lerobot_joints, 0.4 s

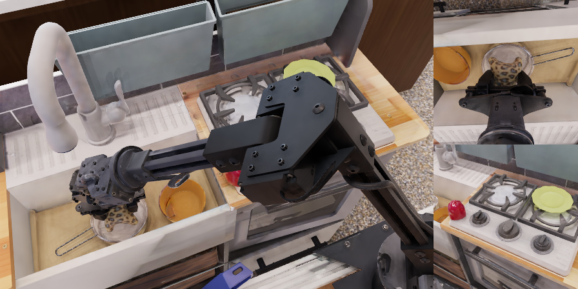R joints 53 40 -3 -13 46 65, 274 316 -40, 19 -2 -98, 8 100 0, 40. Camera -10 258 501, 52 -21 -83, -38 -93 0
{"j1.pos": 52.7, "j2.pos": 40.4, "j3.pos": -3.3, "j4.pos": -12.5, "j5.pos": 46.1, "j6.pos": 65.0, "grip.pos": 71}

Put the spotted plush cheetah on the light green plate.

{"j1.pos": 50.7, "j2.pos": 30.6, "j3.pos": 5.2, "j4.pos": -12.5, "j5.pos": 46.4, "j6.pos": 62.7, "grip.pos": 57}
